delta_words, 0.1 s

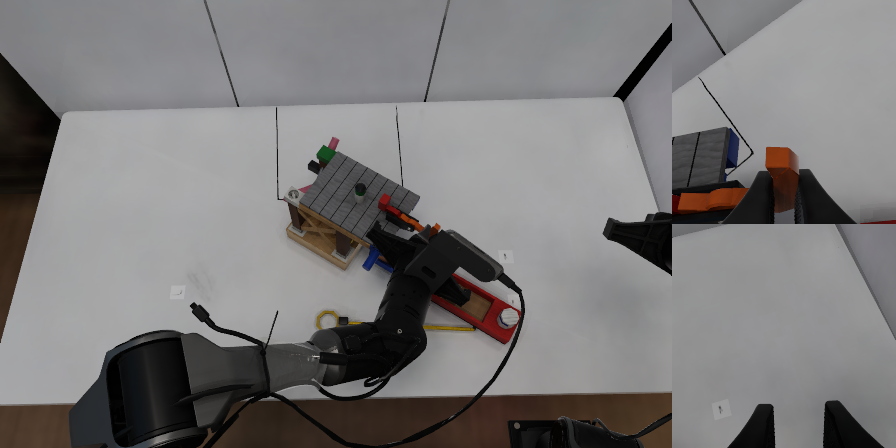R 376 542 248, 21 72 66, 96 -1 -28, 21. L 123 674 297, 33 49 81, 79 32 -52, 9. Camera 861, -2 90 43, 100 2 0

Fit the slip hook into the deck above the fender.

R tipaway 0 open 1 L left 1 up 6 tipnear 4 cw 1 tipright 6 close 9
